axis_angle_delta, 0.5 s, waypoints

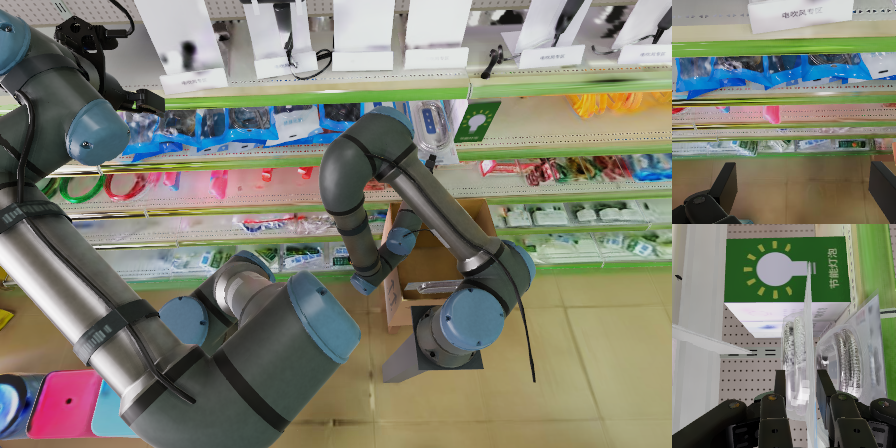R 513 -325 78, 91 -42 1, 1 0 -100, 23. L 375 362 444, 51 2 -86, 0 -100 -2, 88. Camera -154 -33 953, 46 1 -89, -2 -100 -2

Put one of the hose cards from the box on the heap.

right position: 0.4 0.0 -0.9; rotation: -0.04 0.69 -0.73 0.8; gripper: 0.0
left gripper: 8.8
